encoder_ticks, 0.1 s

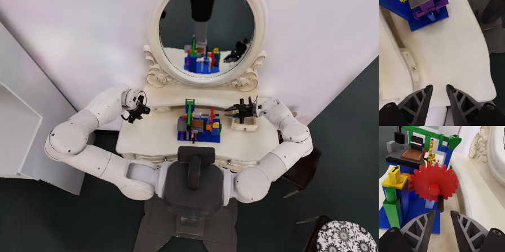R joints 6 -40 -45 -65 72 -38 54, 488 -180 126, 12 87 -48, 97 0 25, 26. L joints -77 -41 84 -114 -38 5 -53, 387 290 230, 19 -10 -98, -93 29 -21, 21. Camera -199 12 1242, 47 2 -88, 6 -100 1
2121,1593,1540,1303,2871,1619,2660,26,1167,1586,3009,756,1616,2100,1443,21

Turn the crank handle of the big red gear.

2125,1600,1539,1306,2871,1620,2668,26,1167,1586,3009,756,1616,2100,1443,22
